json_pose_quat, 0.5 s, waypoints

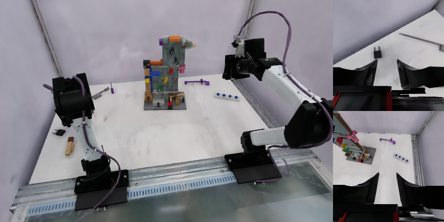R 288 -291 270, 90 4 -44, 4 -100 0, 54. L 335 477 76, 48 75 -46, 85 -53 3, 61. Camera -472 137 727, 76 -14 -63, -17 -98 0
{"right": {"position": [0.288, -0.291, 0.270], "rotation": [0.013, -0.848, -0.018, -0.529], "gripper": 0.054}, "left": {"position": [0.335, 0.477, 0.076], "rotation": [0.243, -0.743, -0.419, -0.462], "gripper": 0.061}}

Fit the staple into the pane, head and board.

{"right": {"rotation": [0.014, -0.848, -0.018, -0.529]}, "left": {"position": [0.317, 0.504, 0.064], "rotation": [0.280, -0.723, -0.465, -0.426], "gripper": 0.062}}
